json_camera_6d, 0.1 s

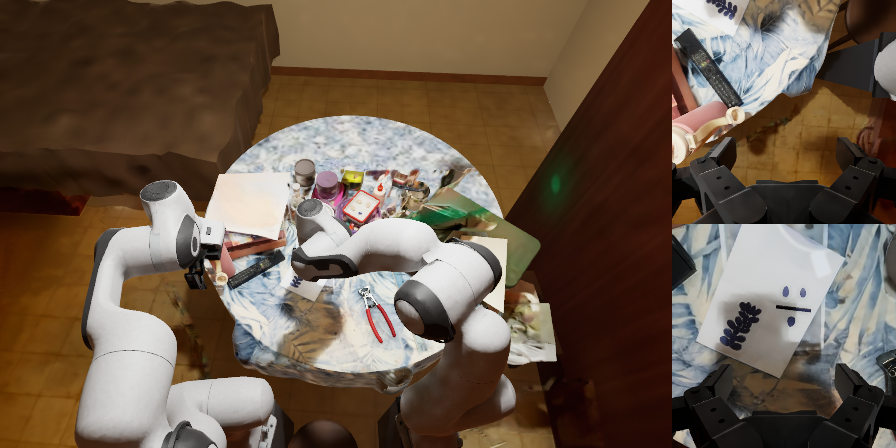R -70 139 1242, 0 56 83, 100 1 0, 85. L -348 127 989, 0 59 81, 3 81 -59, 85. Camera 1250, 0 -56 -83
{"right": {"position": [-0.070, 0.139, 1.242], "rotation": [0.005, -0.830, 0.557, 1.000, 0.006, 0.000], "gripper": 0.085}, "left": {"position": [-0.348, 0.127, 0.989], "rotation": [1.000, -0.021, 0.019, 0.028, 0.808, -0.589], "gripper": 0.085}}

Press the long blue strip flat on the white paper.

{"right": {"position": [-0.070, 0.139, 1.248], "rotation": [0.037, -0.830, 0.557, 0.999, 0.029, -0.024], "gripper": 0.045}, "left": {"position": [-0.348, 0.127, 0.989], "rotation": [1.000, -0.020, 0.019, 0.027, 0.808, -0.589], "gripper": 0.085}}
